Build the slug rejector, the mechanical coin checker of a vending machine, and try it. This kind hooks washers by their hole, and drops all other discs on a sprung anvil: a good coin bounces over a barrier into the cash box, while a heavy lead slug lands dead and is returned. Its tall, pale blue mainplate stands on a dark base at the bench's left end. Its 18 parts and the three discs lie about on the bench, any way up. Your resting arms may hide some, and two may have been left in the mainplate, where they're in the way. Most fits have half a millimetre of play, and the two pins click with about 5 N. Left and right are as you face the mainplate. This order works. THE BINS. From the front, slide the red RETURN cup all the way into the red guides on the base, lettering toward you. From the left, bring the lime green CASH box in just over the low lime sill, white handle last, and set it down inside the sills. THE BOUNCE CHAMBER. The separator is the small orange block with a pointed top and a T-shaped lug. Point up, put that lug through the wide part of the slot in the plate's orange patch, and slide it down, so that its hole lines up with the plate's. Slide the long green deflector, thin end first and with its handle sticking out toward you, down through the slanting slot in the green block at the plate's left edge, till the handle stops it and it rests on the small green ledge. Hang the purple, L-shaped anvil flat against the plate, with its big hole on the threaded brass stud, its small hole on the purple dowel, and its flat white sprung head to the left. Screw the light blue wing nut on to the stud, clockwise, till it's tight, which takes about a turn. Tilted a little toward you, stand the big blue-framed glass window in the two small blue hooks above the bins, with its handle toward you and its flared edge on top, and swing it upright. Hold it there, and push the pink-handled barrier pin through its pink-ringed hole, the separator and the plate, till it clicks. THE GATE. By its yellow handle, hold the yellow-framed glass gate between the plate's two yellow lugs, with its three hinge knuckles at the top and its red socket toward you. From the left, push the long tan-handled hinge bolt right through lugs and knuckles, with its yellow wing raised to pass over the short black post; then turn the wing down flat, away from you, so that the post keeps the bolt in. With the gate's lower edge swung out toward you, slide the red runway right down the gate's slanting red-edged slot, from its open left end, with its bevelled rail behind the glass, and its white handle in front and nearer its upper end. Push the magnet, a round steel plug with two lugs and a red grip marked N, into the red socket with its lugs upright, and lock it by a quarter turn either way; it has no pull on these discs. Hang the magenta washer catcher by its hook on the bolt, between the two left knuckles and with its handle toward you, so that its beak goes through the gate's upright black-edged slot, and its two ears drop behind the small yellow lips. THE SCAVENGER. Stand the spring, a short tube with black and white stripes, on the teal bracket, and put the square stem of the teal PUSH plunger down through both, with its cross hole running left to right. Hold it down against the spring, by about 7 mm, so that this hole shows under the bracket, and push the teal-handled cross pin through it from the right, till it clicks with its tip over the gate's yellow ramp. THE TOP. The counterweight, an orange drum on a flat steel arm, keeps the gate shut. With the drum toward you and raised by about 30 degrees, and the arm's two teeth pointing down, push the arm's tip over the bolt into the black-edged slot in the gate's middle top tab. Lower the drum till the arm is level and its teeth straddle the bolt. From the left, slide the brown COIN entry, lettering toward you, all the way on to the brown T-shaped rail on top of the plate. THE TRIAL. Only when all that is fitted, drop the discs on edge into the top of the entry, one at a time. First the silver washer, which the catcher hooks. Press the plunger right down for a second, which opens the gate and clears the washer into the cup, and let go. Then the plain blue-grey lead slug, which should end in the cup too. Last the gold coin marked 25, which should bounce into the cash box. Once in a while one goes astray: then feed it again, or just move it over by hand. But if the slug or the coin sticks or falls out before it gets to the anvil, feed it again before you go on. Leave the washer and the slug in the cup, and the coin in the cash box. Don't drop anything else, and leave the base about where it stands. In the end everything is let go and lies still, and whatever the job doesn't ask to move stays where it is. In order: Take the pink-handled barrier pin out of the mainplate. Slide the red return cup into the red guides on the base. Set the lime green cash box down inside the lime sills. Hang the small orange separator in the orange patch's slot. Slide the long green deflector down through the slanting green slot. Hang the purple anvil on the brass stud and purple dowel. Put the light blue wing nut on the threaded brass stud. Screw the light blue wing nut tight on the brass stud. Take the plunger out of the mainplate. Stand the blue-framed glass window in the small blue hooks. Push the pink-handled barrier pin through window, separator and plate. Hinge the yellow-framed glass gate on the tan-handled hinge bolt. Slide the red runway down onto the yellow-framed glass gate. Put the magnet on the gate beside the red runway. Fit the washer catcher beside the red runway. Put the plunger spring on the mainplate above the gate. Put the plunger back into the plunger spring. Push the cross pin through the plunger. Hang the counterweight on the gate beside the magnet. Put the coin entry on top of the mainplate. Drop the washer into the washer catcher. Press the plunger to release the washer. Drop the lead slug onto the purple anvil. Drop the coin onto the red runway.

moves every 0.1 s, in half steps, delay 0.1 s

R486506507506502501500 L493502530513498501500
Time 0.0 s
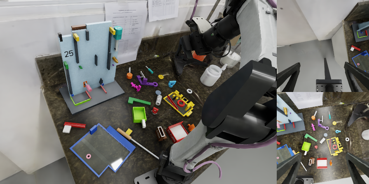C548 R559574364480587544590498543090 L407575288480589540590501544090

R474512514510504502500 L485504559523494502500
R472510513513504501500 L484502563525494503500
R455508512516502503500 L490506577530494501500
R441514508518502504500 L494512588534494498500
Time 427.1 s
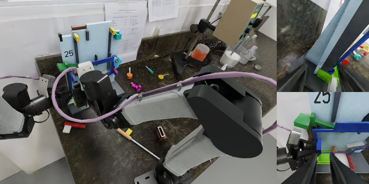C548 R472611347445538574580498560025 L453636357555518582581466453060

R598526502496502467500
R584530500493498468500
R580536498493496468500
R582536499492494470500
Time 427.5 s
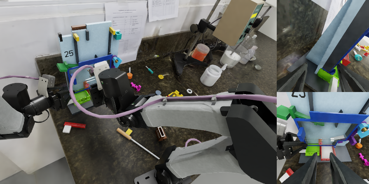C548 R486611349452545576581490557025 L453636357555518582582466453060

R588536501492494470500
R589532504491494472500
R584532504490492473500
R582534503490492475500
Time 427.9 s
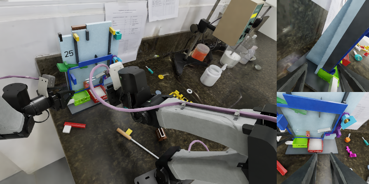C548 R501612352460551576582483555025 L453636357555518582582466453060

R581538502487492476500
R576538503489490477500
R573536503488490479500
R572536501489490481500
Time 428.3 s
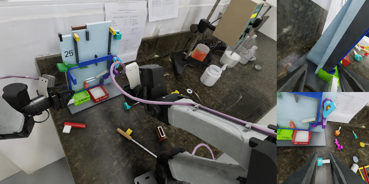C548 R517615356467558575582478553025 L453636357555518582582466453060

R572534501488490483500
R566532500490490484500
R567532498489488486505
R564532499488488488505
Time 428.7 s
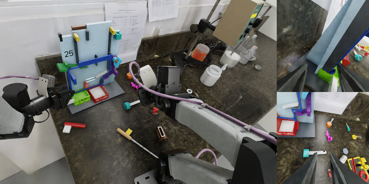C548 R533619358474565572582475552028 L453636357555518582582466453060

R566532500486488487500
R564528499487488490500
R566520500489488490500
R569520499490490493500
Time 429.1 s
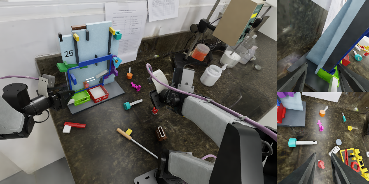C548 R545624358479570568582475551029 L453636357555518582582466453060

R539516496492488494500
R536518493492486498500
R544518490490488498500
R568522488489492499500
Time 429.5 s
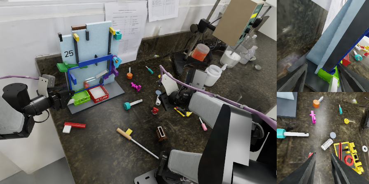C548 R556626358480574565582476552029 L453636357555518582582466453060

R546516491491492500500
R543518485492490503500
R547518480491490505500
R562520476489494506500
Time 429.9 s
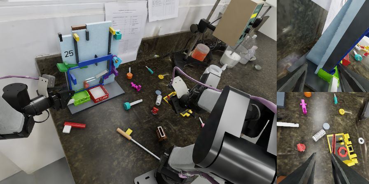C548 R567629356483577562583478551029 L453636357555518582582466453060

R542516480491492505500
R536516475492490507506
R541516469493492510506
R556520465492496512500
